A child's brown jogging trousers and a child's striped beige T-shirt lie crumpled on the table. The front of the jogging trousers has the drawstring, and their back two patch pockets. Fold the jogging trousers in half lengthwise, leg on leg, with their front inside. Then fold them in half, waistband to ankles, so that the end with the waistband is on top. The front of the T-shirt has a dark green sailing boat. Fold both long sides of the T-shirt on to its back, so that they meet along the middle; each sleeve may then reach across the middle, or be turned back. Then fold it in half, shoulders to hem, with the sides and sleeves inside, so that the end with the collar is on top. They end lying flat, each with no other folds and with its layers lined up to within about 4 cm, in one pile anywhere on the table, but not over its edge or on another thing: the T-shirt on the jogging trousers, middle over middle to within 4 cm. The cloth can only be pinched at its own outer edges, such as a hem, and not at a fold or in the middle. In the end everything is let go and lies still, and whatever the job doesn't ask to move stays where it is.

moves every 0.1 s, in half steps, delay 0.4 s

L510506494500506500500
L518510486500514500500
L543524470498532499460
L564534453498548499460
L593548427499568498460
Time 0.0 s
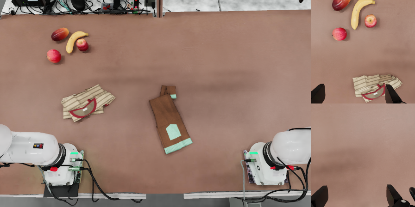C569 R643634406502600493600497492090e634590296 L370638411495600500600505508089e370590295

L613558405501582496466
L624566388501594496481
L631570379500598494491
L627570378500598494500
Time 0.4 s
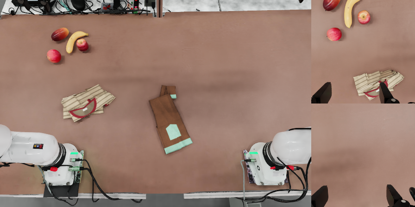C569 R643634406502600493600497492090e634590296 L377643408495600497599505488059e371589292

L621570383500594494500
L620572387500596492500
L624572388500598492500
L626572388500600492500
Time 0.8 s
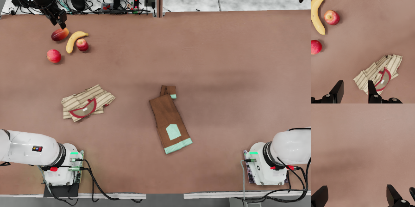C569 R643634406502600493600497492090e634590296 L397653394494600496582503443040e372588281

L626572388500600492500
L628572389500600492500
L626570390498602491500
L625570392498602491500
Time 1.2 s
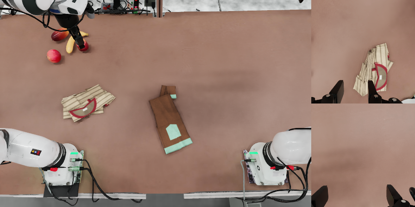C569 R643634406502600493600497492090e634590296 L417664378494600496544499410040e371587272

L627568394498602491500
L628568397498600491500
L630570397498600491500
L633574400496600493500
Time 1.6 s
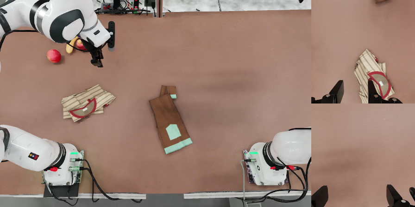C569 R643634406502600493600497492090e634590296 L437676363494600497493496400040e371587269

L637578403495602495500
L641580404493602494500
L642582407493602494500
L643580409495600497500
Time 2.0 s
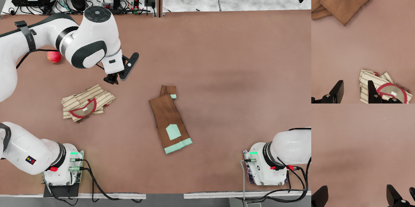C569 R643634406502600493600497492090e634590296 L455686347495600499444496418040e372587269

L645576412495602497500
L648574416497602497500
L649574419499602498500
L648574423499600498500
